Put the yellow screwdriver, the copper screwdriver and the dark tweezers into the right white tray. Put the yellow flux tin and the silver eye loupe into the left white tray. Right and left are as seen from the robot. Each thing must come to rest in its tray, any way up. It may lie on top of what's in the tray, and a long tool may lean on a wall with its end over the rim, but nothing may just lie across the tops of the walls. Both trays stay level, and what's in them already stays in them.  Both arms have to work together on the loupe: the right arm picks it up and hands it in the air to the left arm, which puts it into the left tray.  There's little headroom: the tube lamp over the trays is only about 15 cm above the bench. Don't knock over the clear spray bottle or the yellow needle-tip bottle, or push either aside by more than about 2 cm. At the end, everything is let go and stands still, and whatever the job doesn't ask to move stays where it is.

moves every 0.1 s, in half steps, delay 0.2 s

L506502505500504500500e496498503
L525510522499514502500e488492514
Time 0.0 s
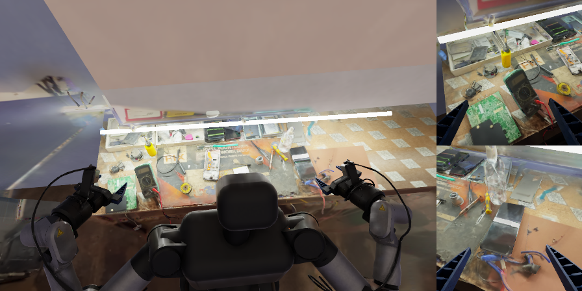C562 R608753352463559571589500546101e616730242 L405725336525558577595498470101e403722236

L552520542500528504500e476484530
L579532556499540506500e467476544
L600544560499550506500e462468557
L614556554496556507500e461462568
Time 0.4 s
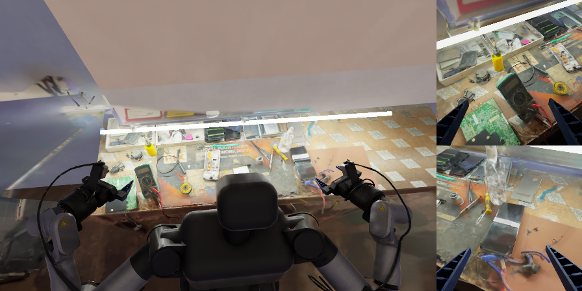C562 R608753352463559571589500546101e616730242 L414729343537559572588501453101e399718241

L622566542495556506500e464456576
L624576530495554506500e469452578
L617586513495552506500e477450580
L604590495492548507500e484448579
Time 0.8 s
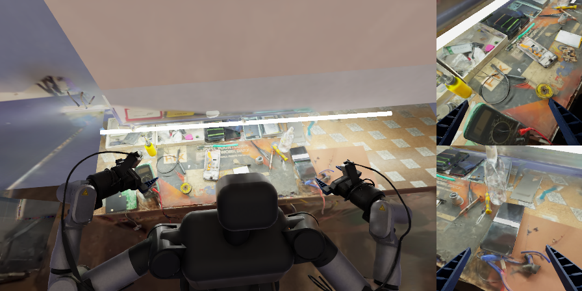C562 R608753352463559571589500546101e616730242 L438742353559563551563504422101e393710255

L584590480490540506500e491448574
L566586473491532509500e498452566
L546578467491526509500e502458557
L530564468492522507500e505464547
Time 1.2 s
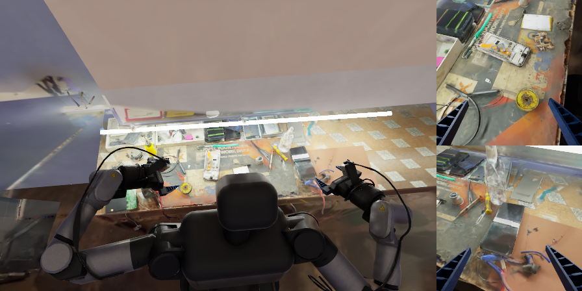C562 R608753352463559571589500546101e616730242 L456760351567568529537503407101e390700270

L514550476495514506500e507472535
L507528486497506505500e505482521
L504512493e503492508
hold
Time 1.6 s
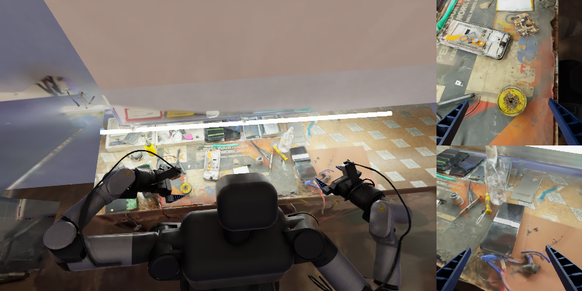C562 R608753352463559571589500546101e616730242 L460770346567572519526501403101e391694278

hold
hold
hold
L502512501500500500467
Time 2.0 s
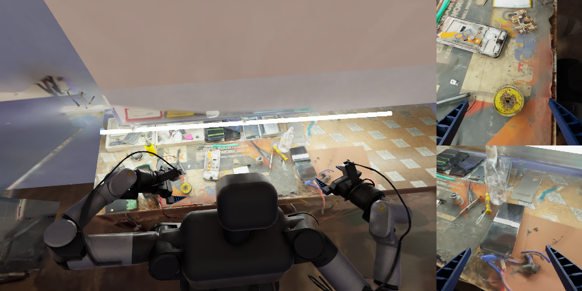C562 R608753352463559571589500546101e616730242 L461771345567572518526500403101e391693279

L505522503500500500467
L505530498497500501480
L505532498
L503532499
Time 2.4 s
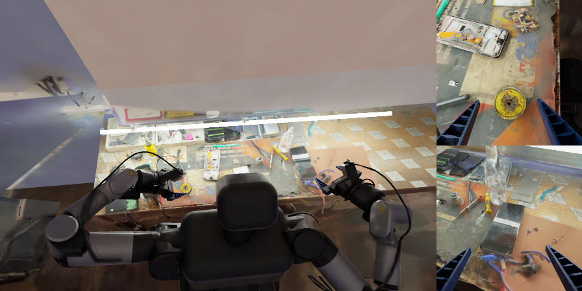C562 R608753352463559571589500546101e616730242 L462774346567572518526501403069e392691282

L503532499
L503528499
L501522498
L500520500
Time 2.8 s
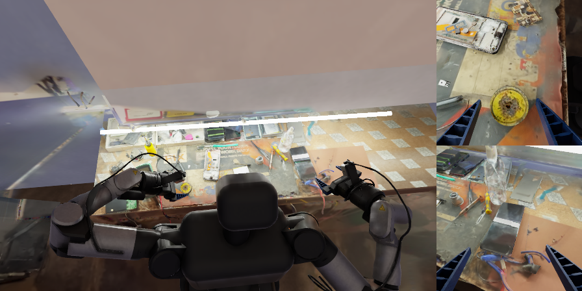C562 R608753352463559571589500546101e616730242 L463780346567572518526500403069e394687288

L500512500499498502460
L498504499499498502460
L500500500500500500460
L500500500500500500460
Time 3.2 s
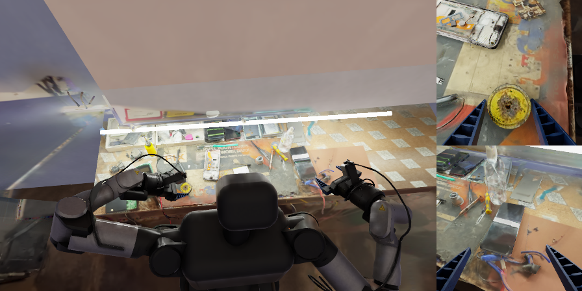C562 R608753352463559571589500546101e616730242 L463782346566573518526500404050e395686291

L500500500500500500460
L500500500500500500460
L492452498
L482406495
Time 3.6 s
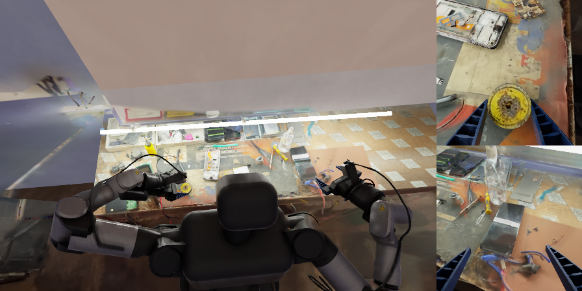C562 R608753352463559571589500546101e616730242 L463782346566573518526500404050e394690287

L461404514515498488490
L441422528525494477490
L427434528523490476490
L425436524522490475490
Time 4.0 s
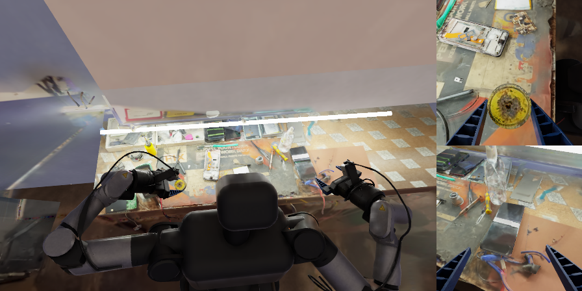C562 R608753352463559571589500546101e616730242 L455766347571567523528504404050e390704271

L424436522520490474490
L424436522520490474490
L426436523522490475490
L424436522521490477490
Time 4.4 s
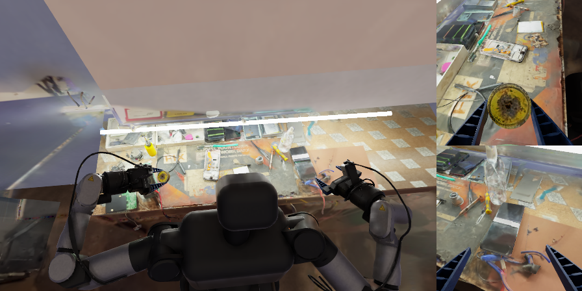C562 R608753352463559571589500546101e616730242 L440753351579549536535512407050e390717262

L455462513512494486490e499500502
L487488507505498496490e499490502
hold
hold
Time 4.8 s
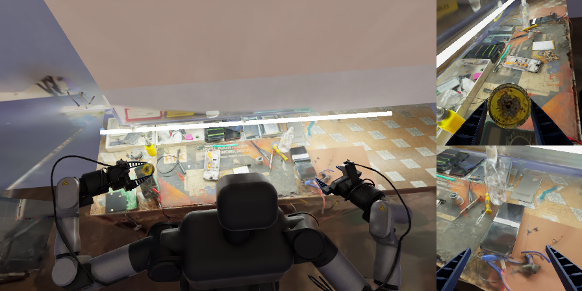C562 R608753352463559571589500546101e616730242 L430744354582536544540517410050e391720262

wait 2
L493502505502496501490e501504498
L474502520505488503490e504520497
L450502542512478504490e507542499
L430498563518468500490e511562505
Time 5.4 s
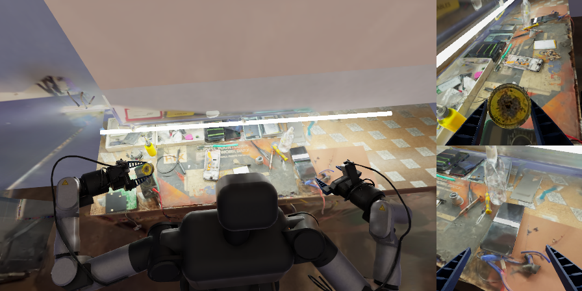C562 R608753352463559571589500546101e616730242 L426745357579537549545520413050e391724262

L412498576520460497490e517578511
L399500583522454493490e524590523
L396502589522450489490e532598534
L401512589518450482490e541598548
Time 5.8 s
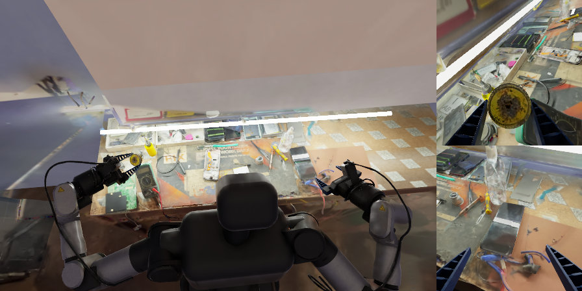C562 R608753352463559571589500546101e616730242 L410747370563529572566528430050e395737265

L411522587514454476490e548592560
L429532587511458474490e552584569
L449538582507464472490e556572571
L471540575505470473490e556558567
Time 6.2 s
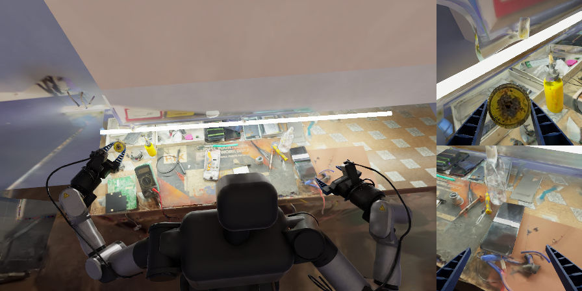C562 R608753352463559571589500546101e616730242 L389754390534514593591520464050e405756276

L489538566503478477490e551542559
L500528552503486481490e539528547
L502516532502492487490e523516530
L502504514e510506512
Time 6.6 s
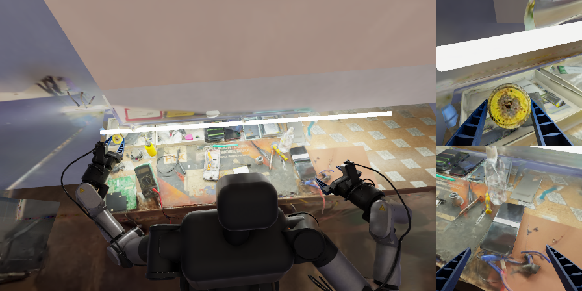C562 R608753352463559571589500546101e616730242 L386761402522509597597507477050e412764285

L500498504
hold
hold
hold
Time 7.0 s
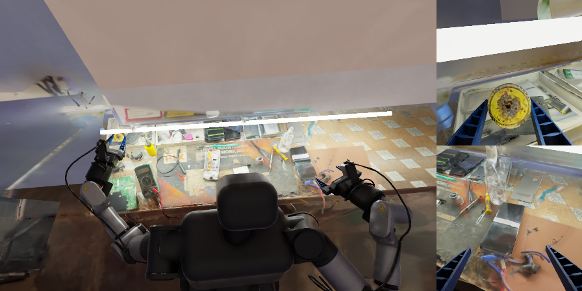C562 R608753352463559571589500546101e616730242 L386762403521508597598505479050e415766289

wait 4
L508506506
L515512514
L520516519
L518516518
L518518518
L518516518
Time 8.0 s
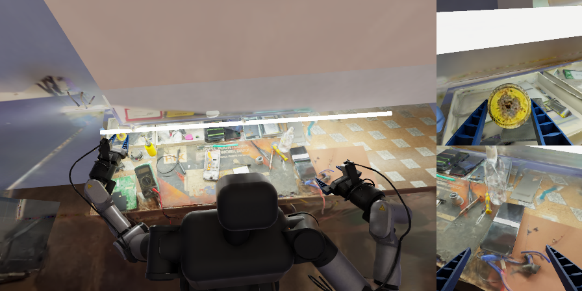C562 R608753352463559571589500546101e616730242 L390765407521508597598505479050e417767290

L515512514
L512510511
L511510510
L506506505499500502514
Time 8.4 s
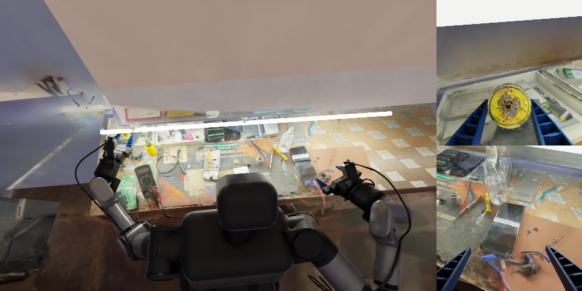C562 R608753352463559571589500546101e616730242 L392767409521507597598505479050e418768292

L503502504499500502512
L500500500500500500510
hold
hold
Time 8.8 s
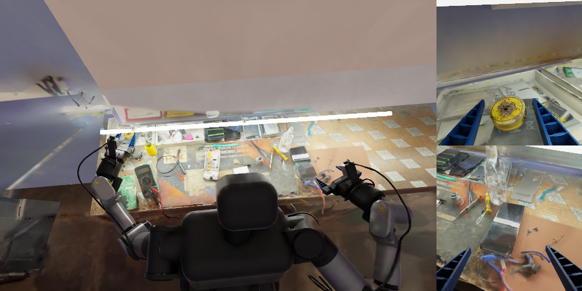C562 R608753352463559571589500546101e616730242 L393768410521508597598505479061e419768292

hold
L474476471
L448450444
L488436431498508499500
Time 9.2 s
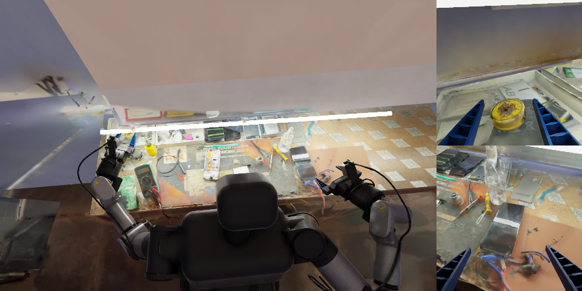C562 R608753352463559571589500546101e616730242 L392766408522508597597504478061e418767290

L548436432494518495500
L573438432493522492500
L570438433493520492500
L572438433492520494500
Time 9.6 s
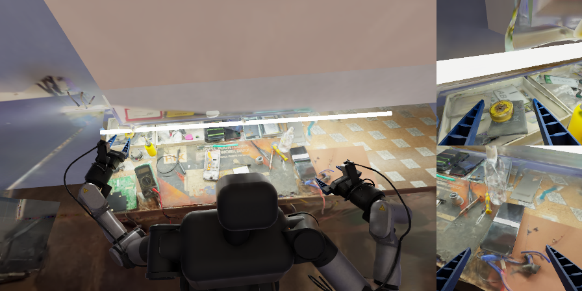C562 R608753352463559571589500546101e616730242 L397752395532509594595499468061e413765282

L572436433492522494500
L573438432492522494500
L570438433492520494500
L572438433493520492500
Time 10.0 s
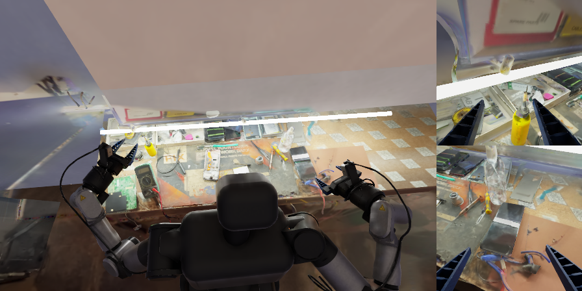C562 R608753352463559571589500546101e616730242 L412739381547512588588490454061e409762273

L572438433493520492500e473464457
L541466460496512498500e479470467
L508496488
hold
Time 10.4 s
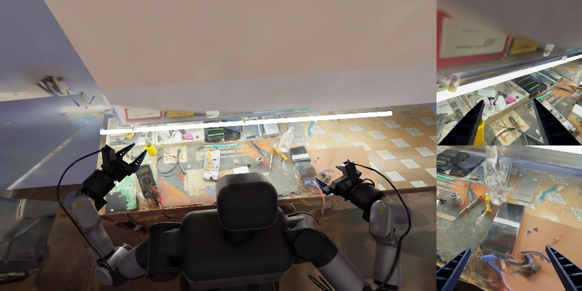C562 R608753352463559571589500546101e616730242 L425727369558512580581483444061e406757268

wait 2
R495500504e503500504
R483498516502494501500e513496514
R461494532503486504500e527492530
R442492544502480505500e539486547
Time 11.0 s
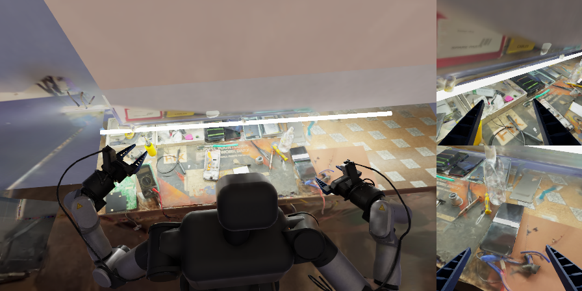C562 R607753353462559571588500547101e618729244 L425728369558513581581483444061e405756267

R425490554502476505500e546480559
R411492556502472505500e550474573
R399494554500470504500e549466584
R391498550496470503500e548456596
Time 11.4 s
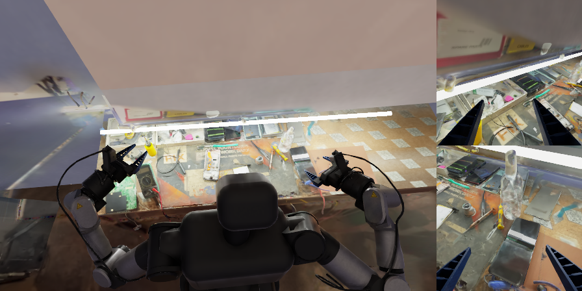C562 R592751364448556565579502561101e626725255 L425728369558513581581483444061e405756267

R387502541493468501500e541448604
R387508532492468498500e530440608
R393516524491472495500e520432607
R403524514490476493500e505426604
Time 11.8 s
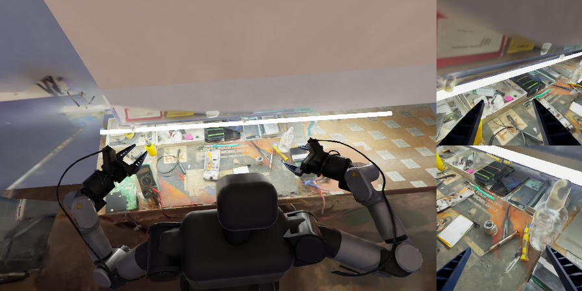C562 R566752373434558548562506578101e634713277 L425728369558513581581483444061e405756267

R418530507490480488500e495420598
R434536502490482484500e482418592
R448538500489486481500e473418585
R467538503492490480500e465420574
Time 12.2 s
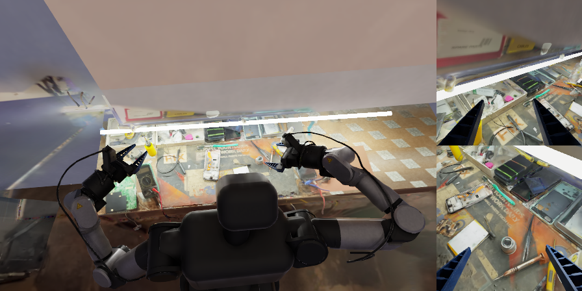C562 R550758374434567534551507586101e632697297 L425728369558513581581483444061e405756267

R482536504495494479500e461428559
R494534504494498481500e458434548
R503522508498498481500e459440535
R508516511501500485500e464454527
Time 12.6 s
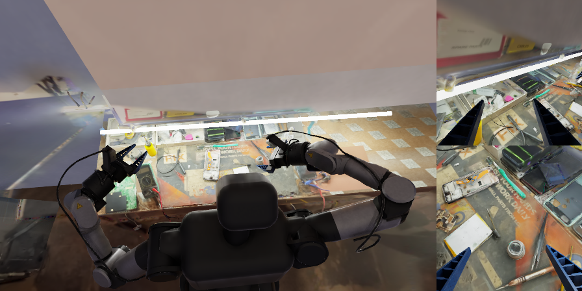C562 R546765375441575529548505587101e626685308 L425728369558513581581483444061e405756267

R509514509501500489500e473466518
R506508505501500494500e484480510
R504502505e494492504
hold
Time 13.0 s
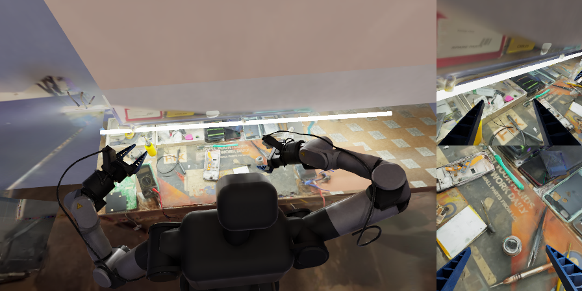C562 R547767376447580529548500588101e621677312 L425728369558513581581483444061e405756267

hold
hold
hold
R497510505500500500460
R494522508500500500460
